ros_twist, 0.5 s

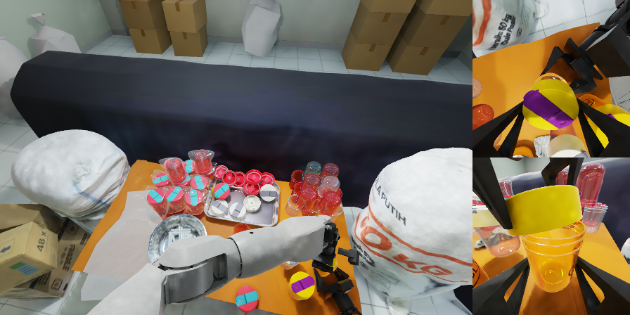R 383 -282 43, 95 30 -9, 30 -95 0, 71. L 397 -267 118, -12 -27 -95, -91 42 0, 82. Base. Camera 158 60 965, 66 1 -75, 0 -100 0

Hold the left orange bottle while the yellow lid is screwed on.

right_twist: {linear: {x: -0.003, y: -0.001, z: -0.002}, angular: {x: 0.00, y: 0.00, z: 0.01}}
right_gripper: {position: 0.030}
left_twist: {linear: {x: -0.005, y: -0.014, z: -0.018}, angular: {x: 0.50, y: -0.25, z: -0.02}}
left_gripper: {position: 0.041}
cmd_vel: {linear: {x: 0.000, y: 0.000}, angular: {z: 0.000}}
